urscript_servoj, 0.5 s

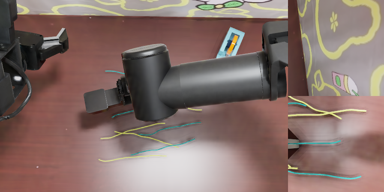R joints -74 -13 107 -99 -34 70 30, 339 3 19, 0 0 -100, 97 25 0, 2. L joints -1 13 5 -142 26 83 8, 462 223 218, 81 -12 -58, -15 -99 0, 107. Camera 135 3 842, 27 0 -96, 2 -100 1
servoj([-1.2831, -0.2183, 1.8718, -1.7329, -0.5894, 1.2217, 0.5168]) # right
rq_move(250) # right
servoj([-0.0226, 0.2286, 0.0854, -2.4787, 0.4545, 1.4548, 0.1465]) # left
rq_move(0) # left

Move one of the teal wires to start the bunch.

servoj([-1.1789, -0.1434, 1.5969, -1.6882, -0.6990, 1.5203, 0.3916]) # right
rq_move(255) # right
